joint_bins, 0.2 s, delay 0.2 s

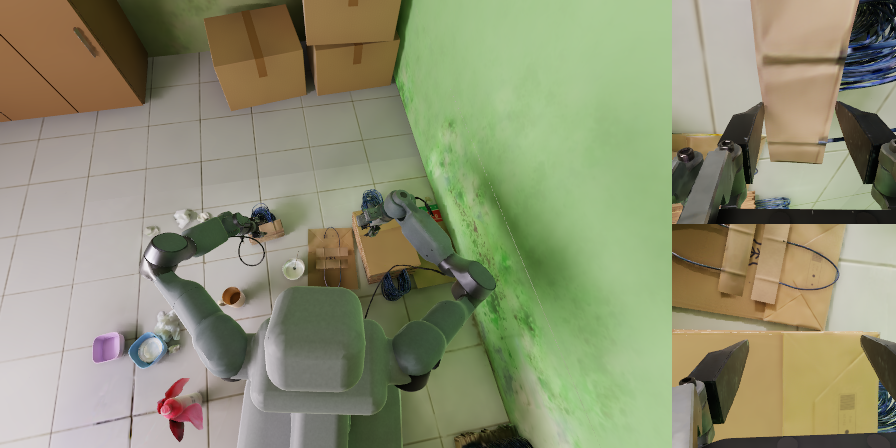R joints -8 48 -35 82 -7 -12 -70, 531 -143 275, 10 33 -94, 93 30 20, 74. L joints -16 -44 101 -66 126 -4 -19, 564 306 139, 33 -27 -90, 91 36 22, 47. Camera -11 -21 1550, 40 -1 -92, 3 -100 2

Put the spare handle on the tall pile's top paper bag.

128 132 126 129 128 124 129 186 123 129 128 116 127 121 132 92
